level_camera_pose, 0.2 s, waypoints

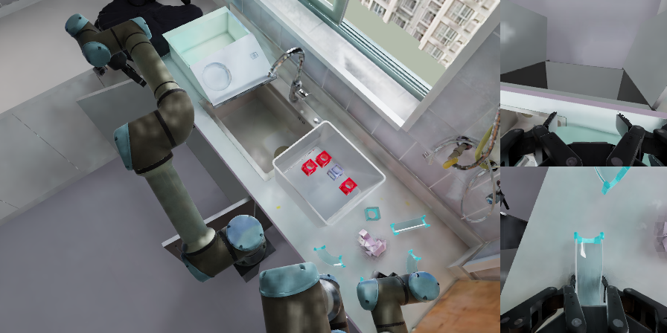R 452 1196 67, 0 100 0, 52 0 86, 38. L -450 1030 874, 37 93 6, -63 20 75, 88. Camera 1928, 0 91 42, 100 0 0
R613799267500600500552500586038 L388758468537593506437520575088

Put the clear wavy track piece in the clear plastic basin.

R613792267500600500552500585000 L388757468537593506437520575088
